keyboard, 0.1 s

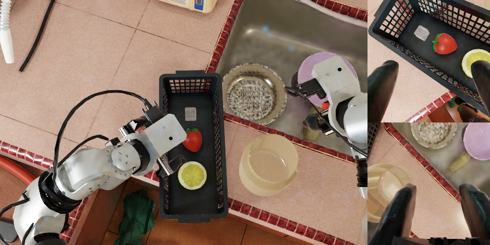R 242 736 261, -13 94 33, 91 -2 41, 41. L -35 791 234, 41 77 48, 55 21 -81, 73. Camera 922, 0 95 32, 100 0 0

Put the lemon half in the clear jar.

R> a7 r4 s4 k2 q3 l1 L> d7 f3 s5 k3 e2 j3
